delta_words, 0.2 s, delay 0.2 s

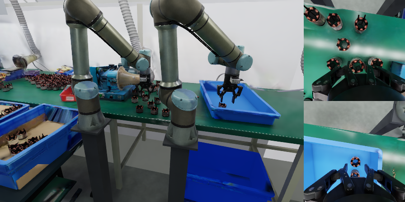R 457 419 977, 0 100 0, -99 0 12, 63. L -46 468 1170, -1 100 -1, -99 0 12, 49. Camera 519, 0 40 92, 100 0 0

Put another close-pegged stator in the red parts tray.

R right 1 up 14 tipaway 0 close 1 L right 1 up 42 away 1 tipaway 0 close 12
